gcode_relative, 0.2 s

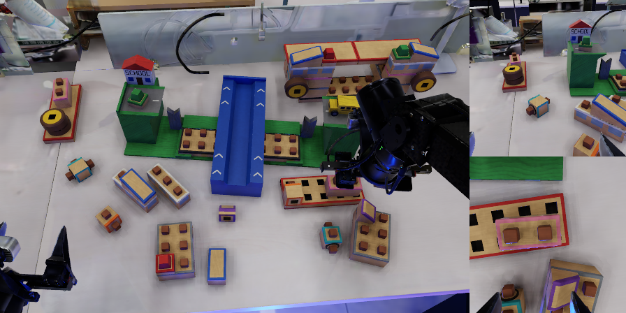R 347 -235 114, 25 -2 -97, -6 -100 1, 44. L 246 293 145, 99 -6 -12, -7 -100 -3, 88. Camera -2 0 710, 56 -2 -83, -2 -100 1

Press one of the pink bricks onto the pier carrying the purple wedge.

T1 G91 G1 X13.5 Y2.9 Z-17.4 A-0.2 B0.1 C1.7 S83.1
